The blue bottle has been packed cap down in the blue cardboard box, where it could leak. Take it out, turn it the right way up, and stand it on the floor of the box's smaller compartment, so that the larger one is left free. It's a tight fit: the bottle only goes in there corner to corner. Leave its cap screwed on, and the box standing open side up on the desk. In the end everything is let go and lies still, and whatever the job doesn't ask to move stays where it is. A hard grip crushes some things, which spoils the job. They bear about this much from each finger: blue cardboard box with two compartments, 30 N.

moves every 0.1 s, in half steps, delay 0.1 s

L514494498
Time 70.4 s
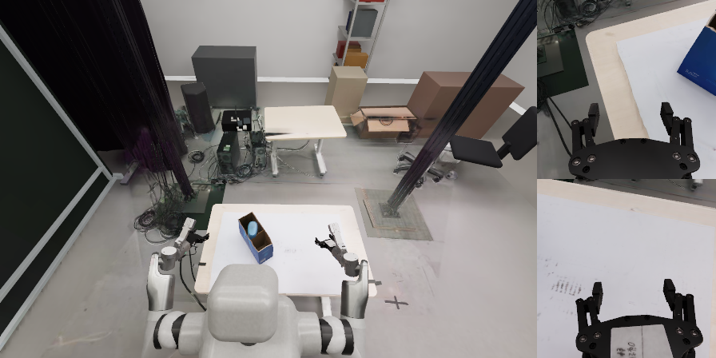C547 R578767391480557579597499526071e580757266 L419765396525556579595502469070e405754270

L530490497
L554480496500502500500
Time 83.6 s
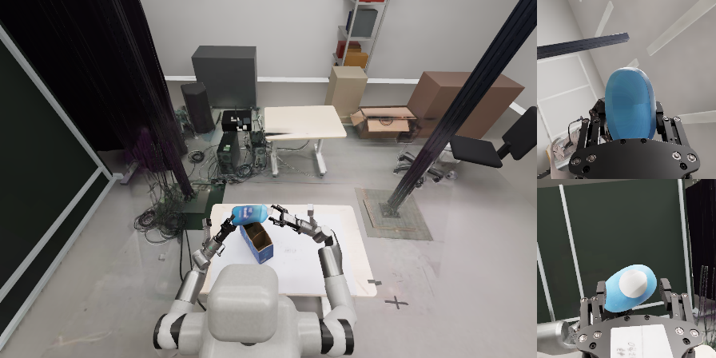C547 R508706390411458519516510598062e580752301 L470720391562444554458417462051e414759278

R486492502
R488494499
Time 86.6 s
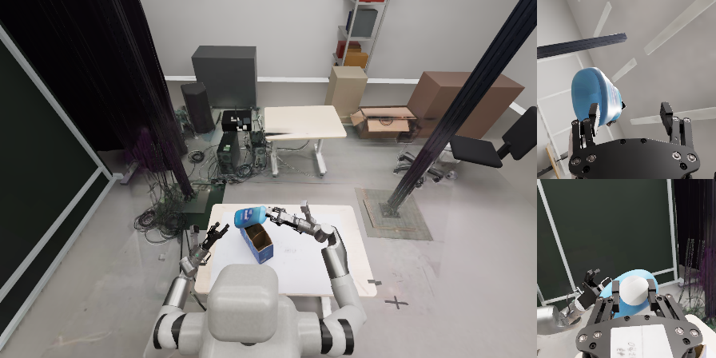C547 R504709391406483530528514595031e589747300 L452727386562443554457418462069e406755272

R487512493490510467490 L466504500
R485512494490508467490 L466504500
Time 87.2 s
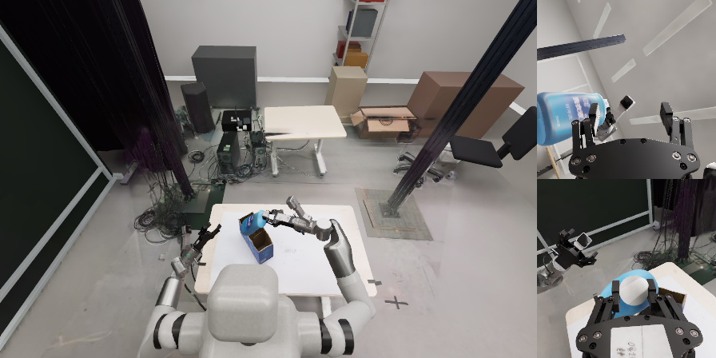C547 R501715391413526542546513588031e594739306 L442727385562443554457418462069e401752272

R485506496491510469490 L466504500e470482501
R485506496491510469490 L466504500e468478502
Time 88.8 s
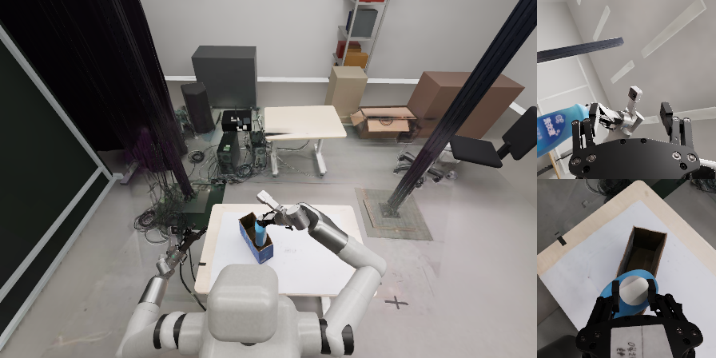C547 R497721391445571545563500577031e598702327 L427727384562443554457418462069e389743273

hold
hold
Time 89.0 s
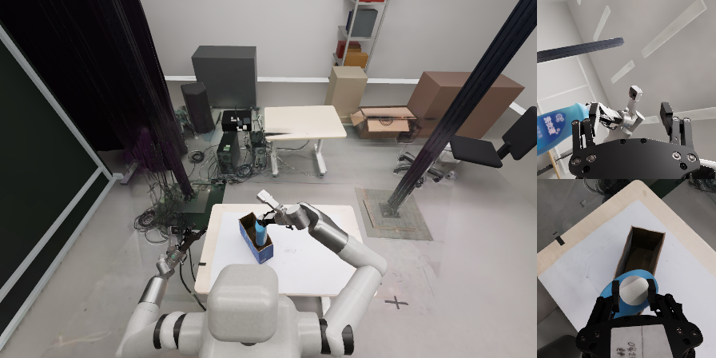C547 R497721391445571545564500577031e598702327 L427727385562443554458418462069e389743273

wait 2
R500504500502502500490
R502510498502504500490
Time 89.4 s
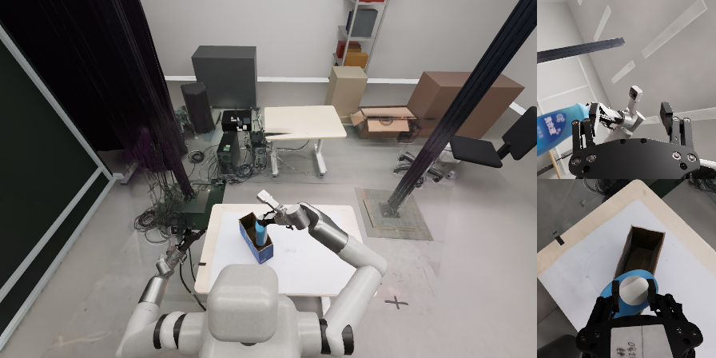C547 R497721391446570546564499577031e598702327 L427727385562444554458417463069e389743273

R502524496502506500490
R502532496e517480488
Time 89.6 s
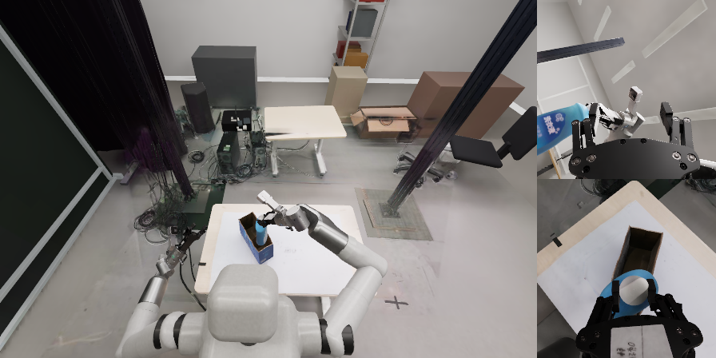C547 R497722391447570548566499575031e599702326 L427727385562444554458417463069e389743273

R501540494e519476488
R508538501
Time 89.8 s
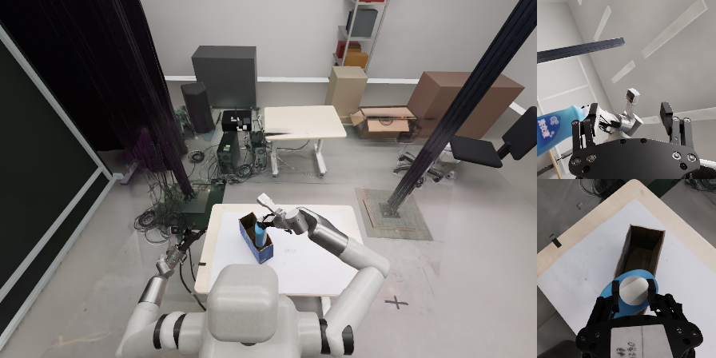C547 R497726390447570548566499575031e600701325 L427727385562444554458417463069e389743273

R502550498
R500562496
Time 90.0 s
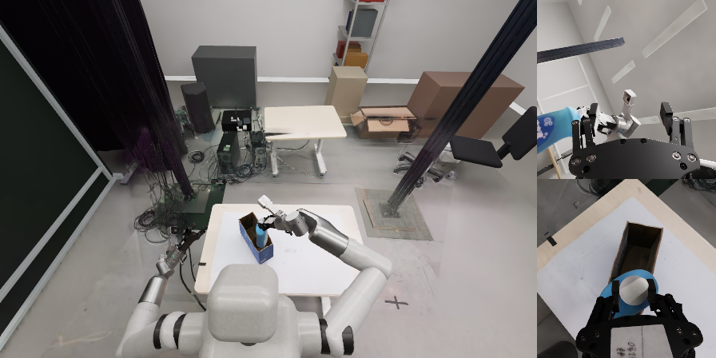C547 R498730391447569549566498575031e601701324 L427727385562444554458417463069e389743273

R499572494
R500576496e505516489
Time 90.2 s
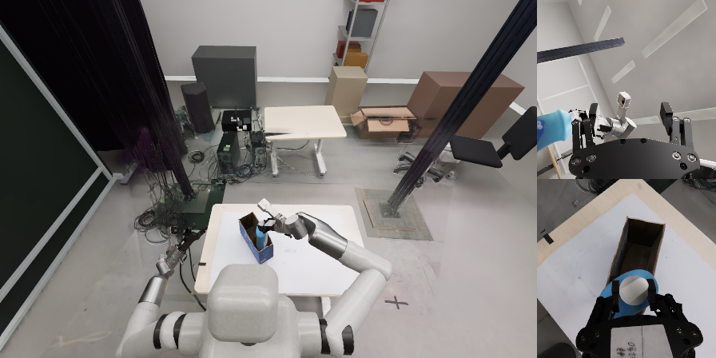C547 R498737391447569549566498575031e602703323 L427727385562444554458417463069e389743273

R499566494e505510493
R502566496
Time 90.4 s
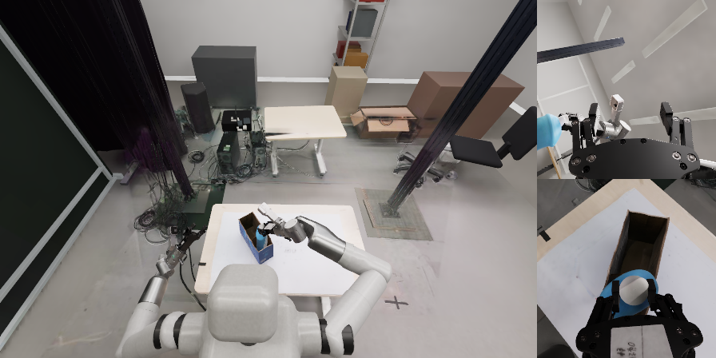C547 R497744391447570548566498575031e602705322 L427727385562444554458417463069e389743273

R502572498
R502570496
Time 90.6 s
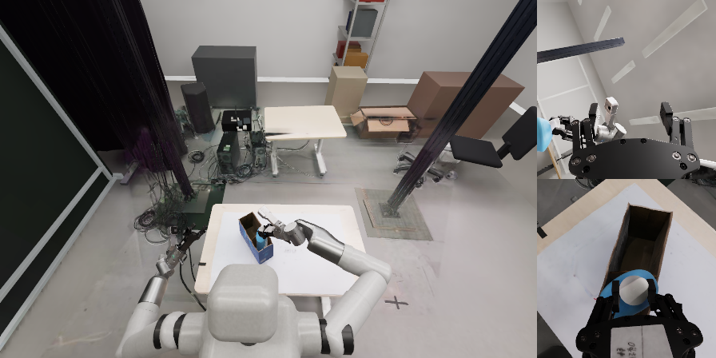C547 R497750391447569549566498575031e602707321 L427727385562444554458417463069e389743273

R502558496
R500548498
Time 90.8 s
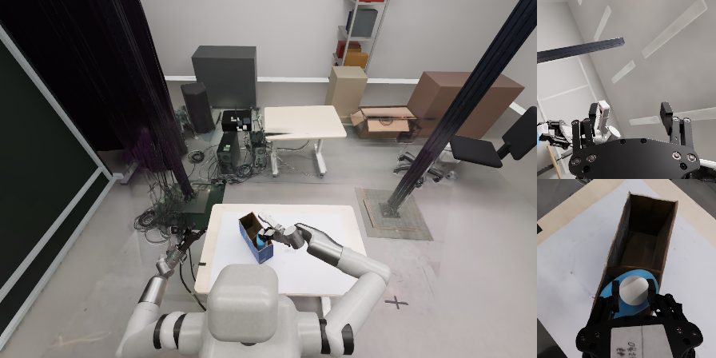C547 R498756391447569549566498575031e602709321 L427727385562444554458417463069e389743273

R500542498
R500534498
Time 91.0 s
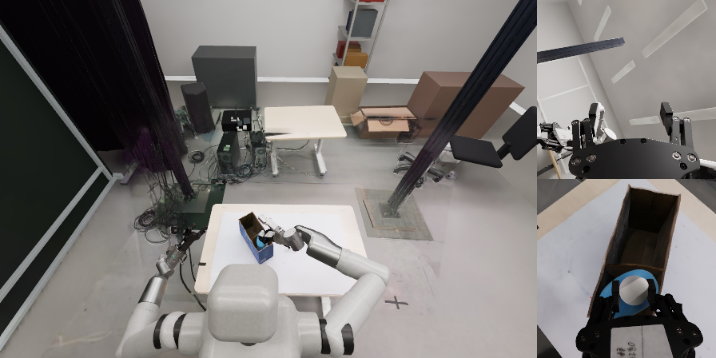C547 R498760391447570548566498575031e602710321 L427727385562444554458417463069e389743273

R500526498
R500522498e498518496
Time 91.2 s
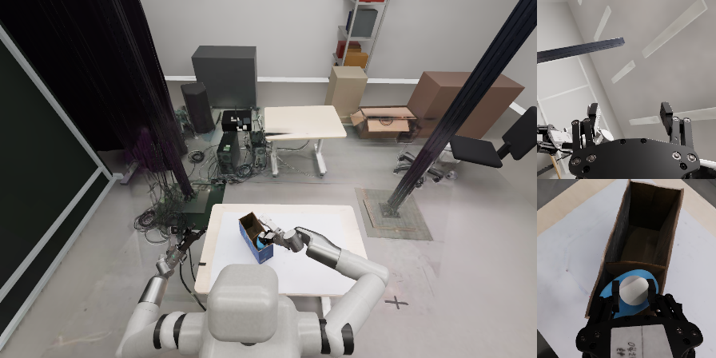C547 R498763391447570548566498575031e602711320 L427727385562444554458417463069e389743273

R498518498e496518496
R498516498
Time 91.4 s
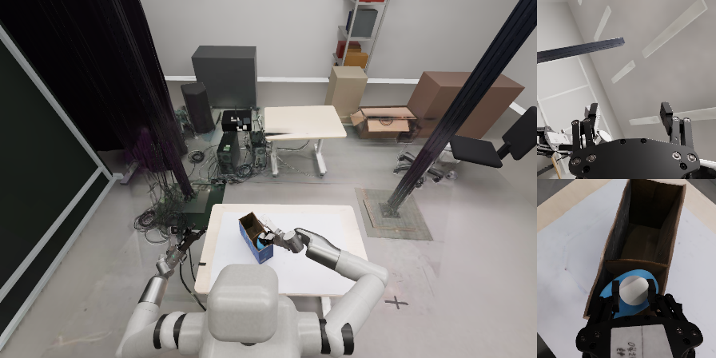C547 R498765390447570548566498575031e602712320 L427727385562444554458417463069e389743273

R498514498
R498510500
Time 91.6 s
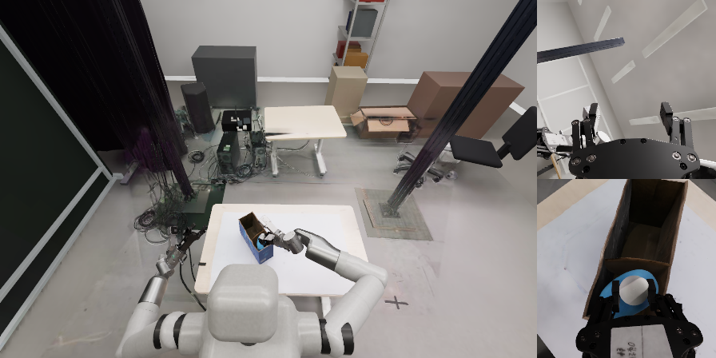C547 R498766390447570548566498575031e601713320 L427727385562444554458417463069e389743273

R498510498
R498512500
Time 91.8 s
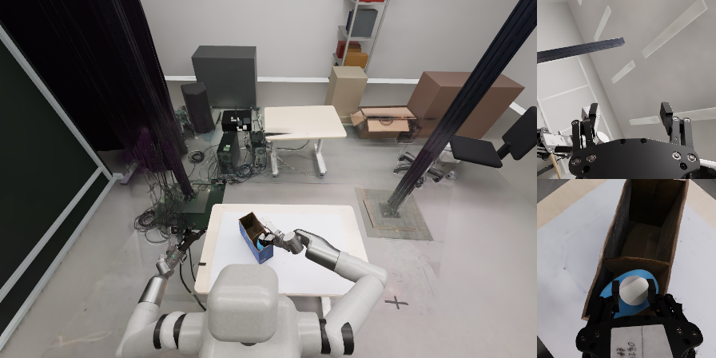C547 R498766390447570548566498575031e601714320 L427727385562444554458417463069e389743273

R498510498
R500504498
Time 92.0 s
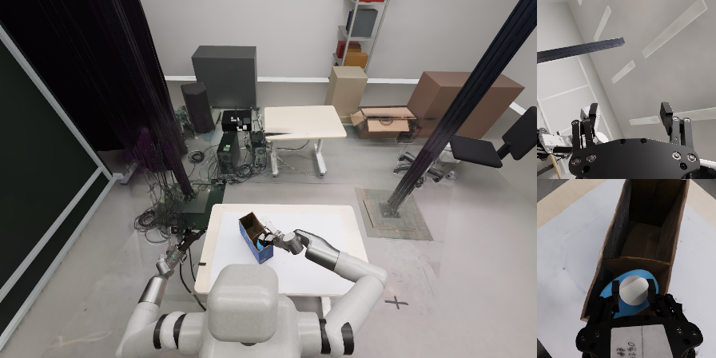C547 R498767390447570548566498575031e601714320 L427727385562444554458417463069e389743273

hold
hold
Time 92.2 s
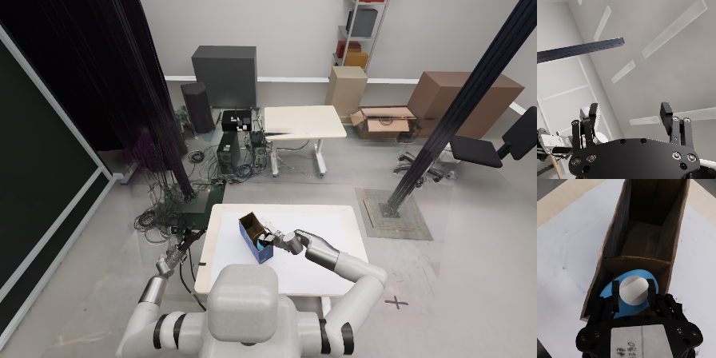C547 R498767390447570548566498575031e601714320 L427727385562444554458417463069e389743273

R498504498
R498506498
R498504498500502500528
R500504498500502500528
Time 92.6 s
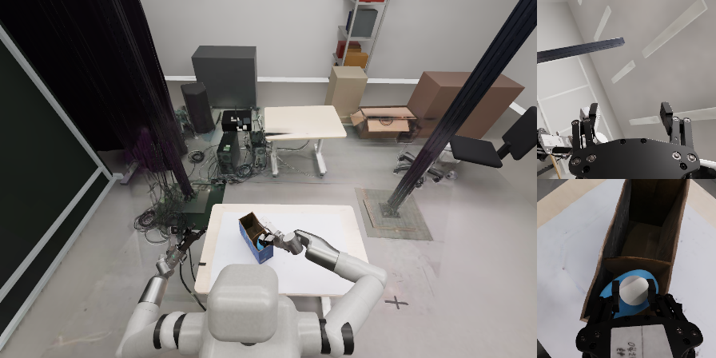C547 R498767391448570549567498574034e601714320 L427727385562444554458417463069e389743273

R498504496498500500523
R498502498498498500506
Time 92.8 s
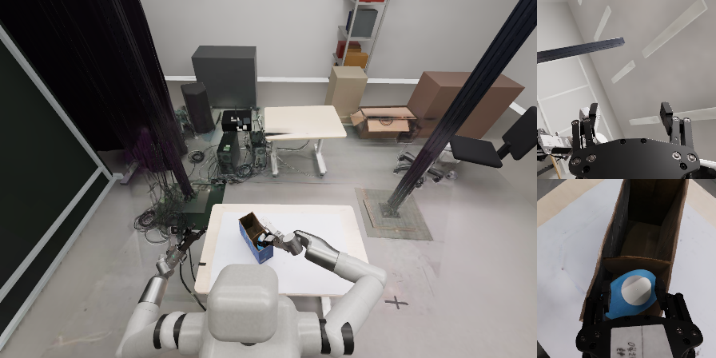C547 R498768390448570549567498574057e601714320 L427727385562444554458417463069e389743273

hold
hold
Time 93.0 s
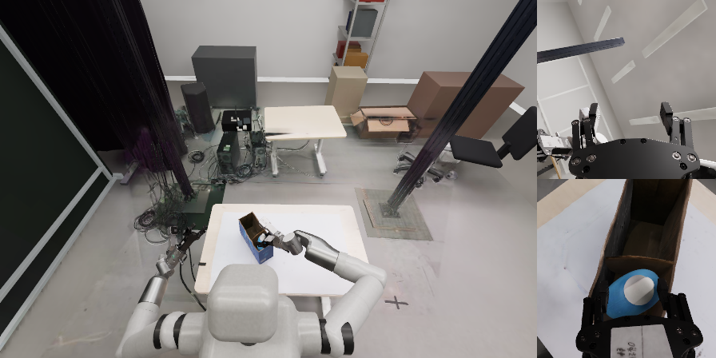C547 R497768390447570548566499575057e601714320 L427727385562444554458417463069e389743273

hold
R504490498
R508482495
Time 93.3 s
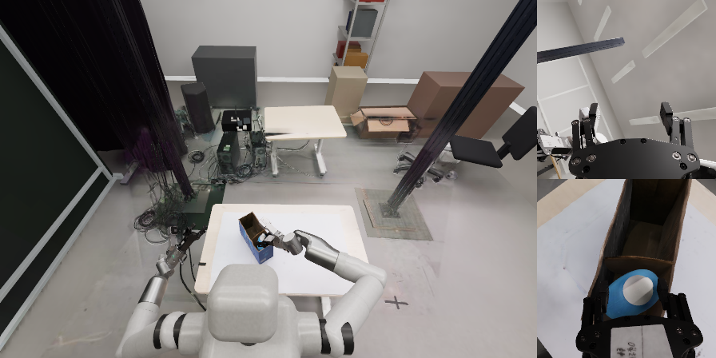C547 R498768390447570548566499575057e601714319 L427727385562444554458417463069e389743273

R515458488
R522442479
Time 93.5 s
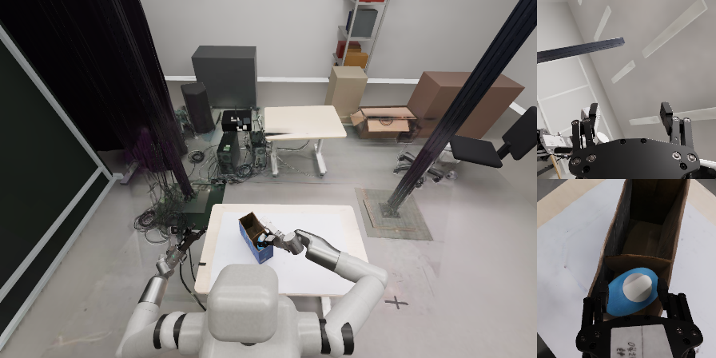C547 R499765389447571547566499575057e603712318 L427727385562444554458417463069e389743273

R530428477
R533424472
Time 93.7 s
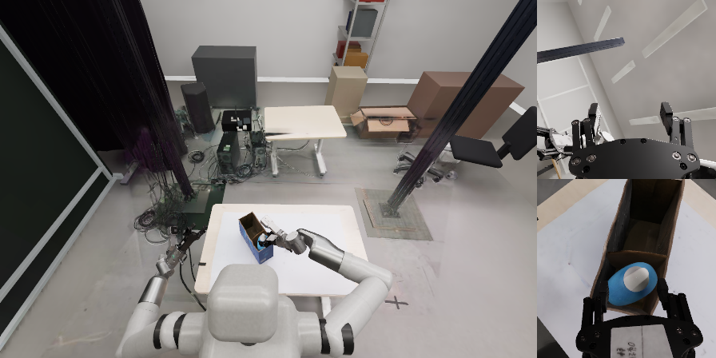C547 R503756385447571547566500575057e606709315 L427727385562444554458417463069e389743273

R528438479
R521456486e518490478
